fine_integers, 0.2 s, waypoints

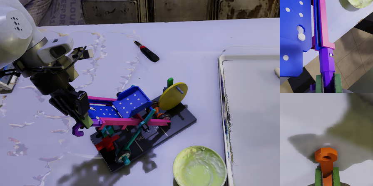R 483 -461 19, -29 41 -86, -82 -57 1, 13. L 354 235 274, -28 -43 -86, -33 -80 51, 15. Camera -8 13 846, 62 13 -78, 9 -99 -9
48331,-46136,1932,-25001,13201,6818,1329,35351,23476,27412,25702,-5402,-2671,1474

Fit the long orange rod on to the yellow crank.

48330,-46135,1928,-25002,13196,6818,27,35219,23588,27321,25739,-5391,-2600,10
